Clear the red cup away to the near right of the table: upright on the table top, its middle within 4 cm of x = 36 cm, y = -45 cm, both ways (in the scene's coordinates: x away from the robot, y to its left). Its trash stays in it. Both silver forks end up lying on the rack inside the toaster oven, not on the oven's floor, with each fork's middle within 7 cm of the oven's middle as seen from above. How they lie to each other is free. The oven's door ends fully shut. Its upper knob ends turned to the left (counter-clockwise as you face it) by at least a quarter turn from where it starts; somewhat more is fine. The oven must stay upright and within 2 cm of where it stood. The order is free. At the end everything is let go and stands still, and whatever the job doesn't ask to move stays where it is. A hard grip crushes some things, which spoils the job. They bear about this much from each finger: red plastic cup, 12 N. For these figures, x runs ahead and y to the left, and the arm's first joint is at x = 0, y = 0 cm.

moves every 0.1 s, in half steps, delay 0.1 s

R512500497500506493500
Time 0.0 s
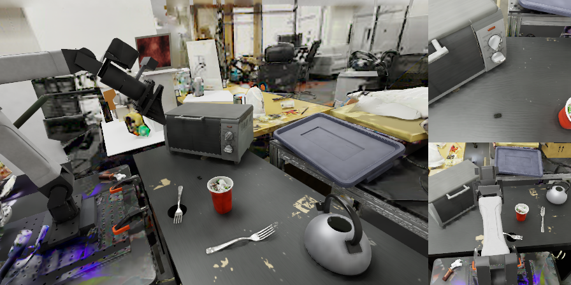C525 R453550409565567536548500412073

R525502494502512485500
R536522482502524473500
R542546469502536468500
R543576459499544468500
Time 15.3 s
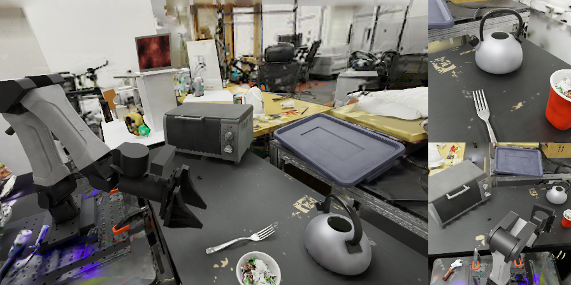C525 R484589350594534494495496400051

R434484647497450530495
R438478642496450528495
R446466640496450524495
R453450636496450519495
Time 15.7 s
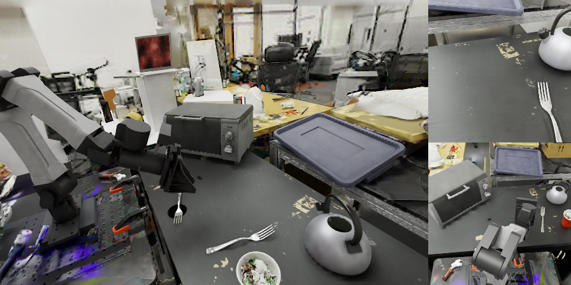C525 R476585374586546519524496403049

R454444635496450517495
R452444634493450516495
R449448633493450516495
R447448630493450516495
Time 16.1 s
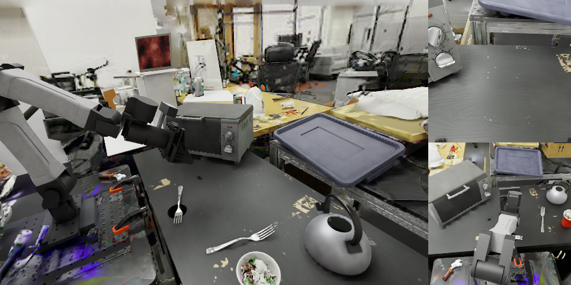C525 R473577394576552539547497412032

R447448630493450516495
R448454629492450517495
R448466629491450520495
R446472625489450521495
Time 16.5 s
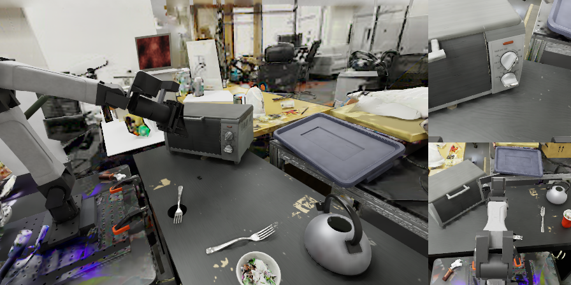C525 R468565420558556559572497431025

R452472612490454518495
R457468602492458514495
R470474573495470508495
R479482549497480507495
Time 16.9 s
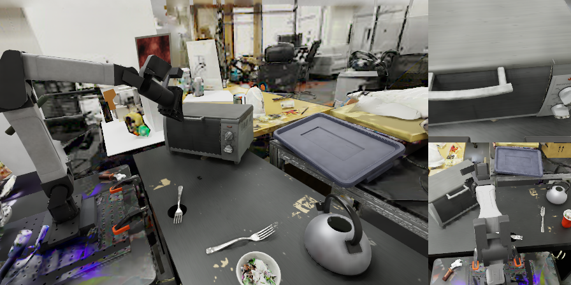C525 R464558439541560569586500449004

R483494522498490504500
R488500507498496504495
R488500503
R489500502
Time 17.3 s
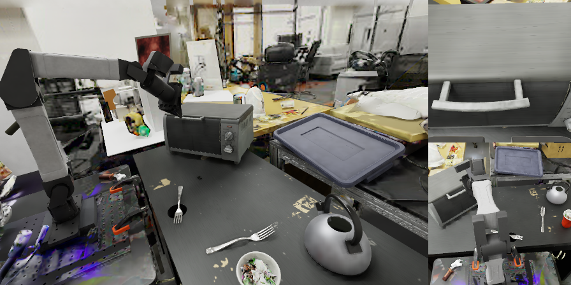C525 R463558442537562570588501452000

R490498504
R493496504
R493496504
R497496502
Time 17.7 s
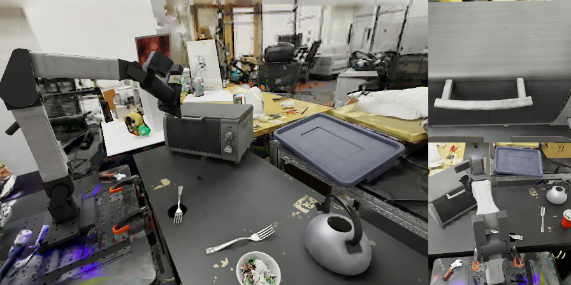C525 R462558442536562570588501453000

R498496501
R500494500
R500494500
R500494500
R500494500
R500496500
R502496499
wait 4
R497506502492502505500
R495512508483504511500
R501518532473504517500
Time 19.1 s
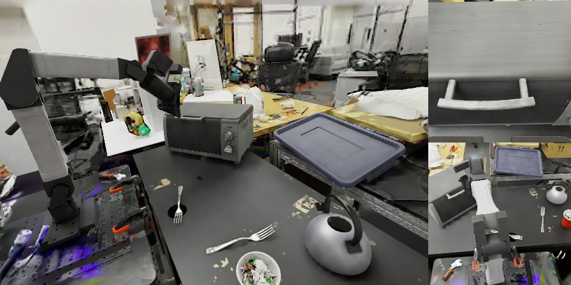C525 R461556443535563570589501454000

R509532553463506523500
R522550569460506523500
R525558574462508522500
R527570559472510515500
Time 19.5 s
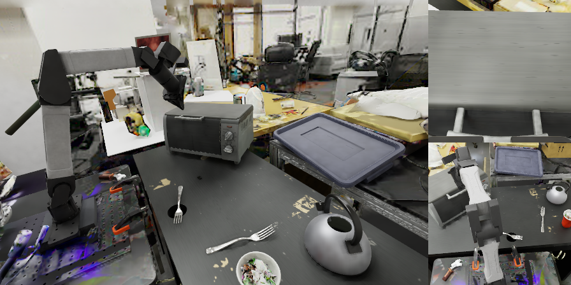C525 R465555459529572563591501458000

R529574546480510510500
R519578516485510510500
R517572504490510506500
R510554494490508504500
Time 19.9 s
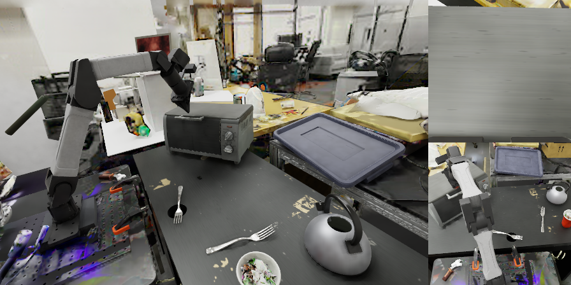C525 R467562465527576559590501457000

R505544490492508503500
R504532483496506500500
R501524476499506498500
R497510464505506492500
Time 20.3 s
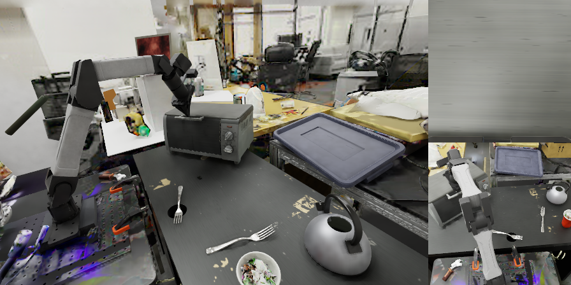C525 R466567464525579556590503457000

R494490452513504487500
R485492439518504484500
R485498431522502482500
R486512429527500479500
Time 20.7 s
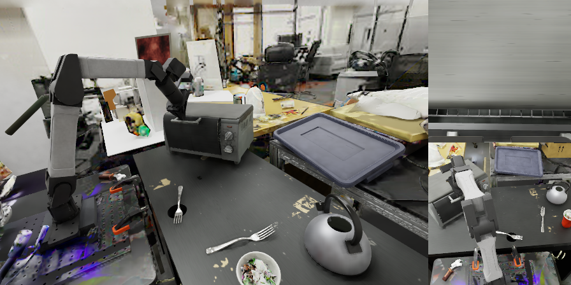C525 R461569456527577558589502455000

R488522435532498475500
R489536441537496472500
R492544446539496468500
R496552455539494468500
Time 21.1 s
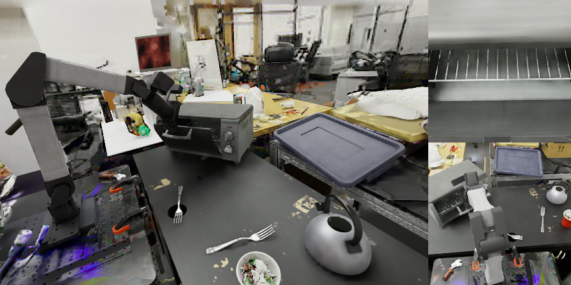C525 R454579439532569565588503453000

R502554466542494465500
R511548484541494463500
R516542492539494461500
R516522495534492464500
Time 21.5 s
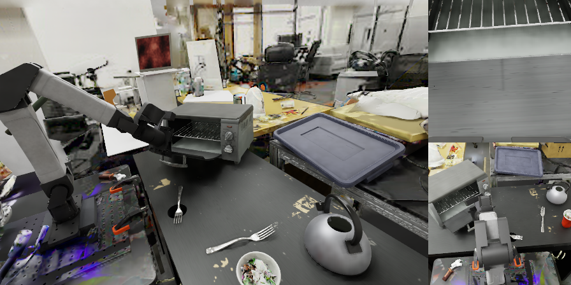C525 R447598428534563570587506451000

R514514492530492472500
R502506473521500489500
R486514447510510508500
R478514434504532537531
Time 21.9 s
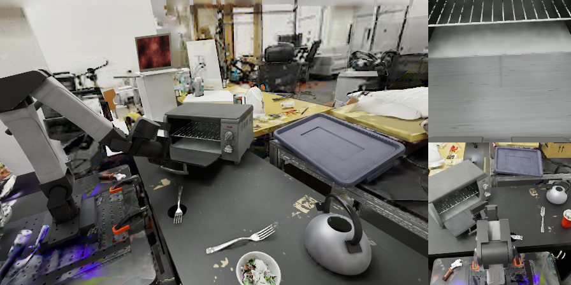C525 R448601424538553575587506451000

R472506433505550561531
R477504441504572582519
R488502446504588597500
R500498448500602599500
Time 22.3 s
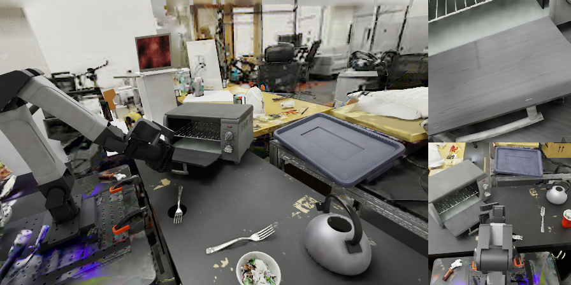C525 R447598417540563567566531432031

R503504444497610601500
R495520439494618603500
R489530436491622602500
R487530433487626596500
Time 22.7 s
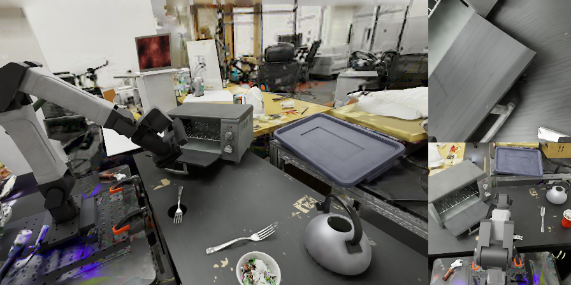C525 R452594411539579548508549413031

R490524431485630589500
R494520430479634579500
R496516429474638572500
R496516429467638565500
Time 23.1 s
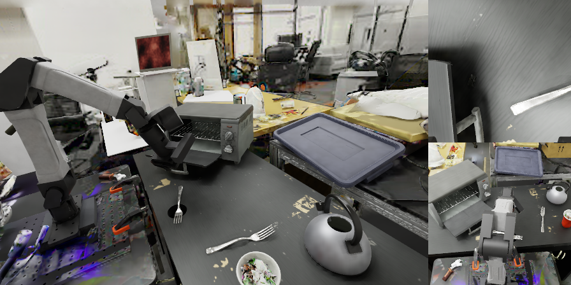C525 R454593405527593523442535427031

R497514427463638558500
R499514430463624547500
R500512436463612539500
R500514451470580528500
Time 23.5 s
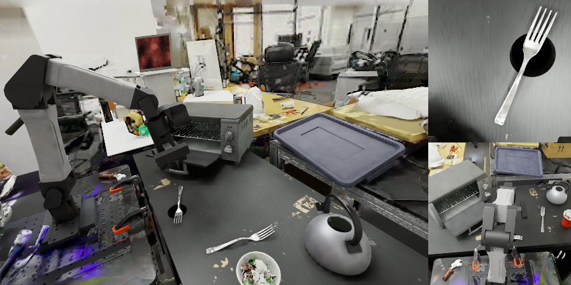C525 R457591398511599499405510470031

R503514463477554519500
R496518472484532512500
R494518475486520508500
R496518479490514506500
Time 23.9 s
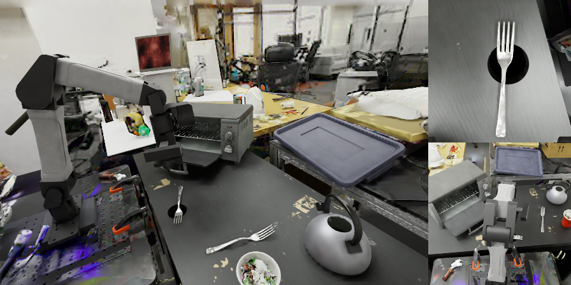C525 R458591396504600491401503489031

R497518480492510505500
R500518481490508504500
R501518483490506504500
R499516487493504504500
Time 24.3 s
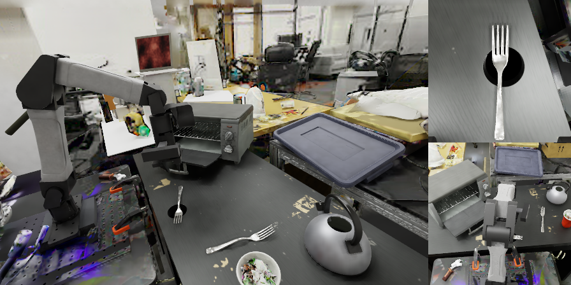C525 R457591395503599489400502491031

R499512491495504503500
R500506496
hold
hold
